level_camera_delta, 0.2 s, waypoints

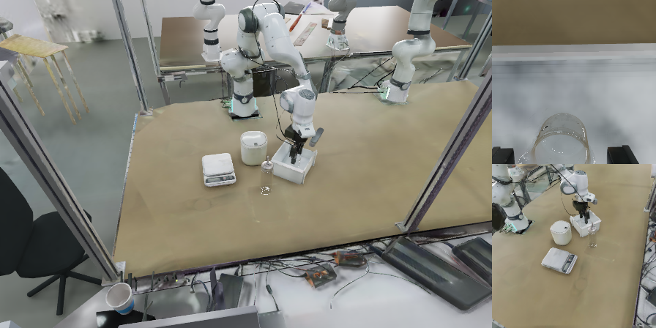R 254 995 1122, -1 100 0, -49 0 -87, 64. Camera 1051, 0 68 74, 100 0 0

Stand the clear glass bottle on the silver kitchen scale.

R500450500500500500500
